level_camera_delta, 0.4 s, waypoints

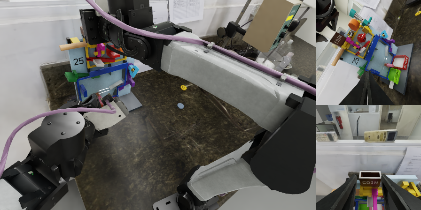R -120 226 456, -58 28 76, 80 1 60, 42. L -95 353 308, 2 11 99, 57 81 -10, 0. Camera 597, 15 74 66, 98 -20 0

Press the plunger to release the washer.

R524475499469497518499 L500500500500500500500
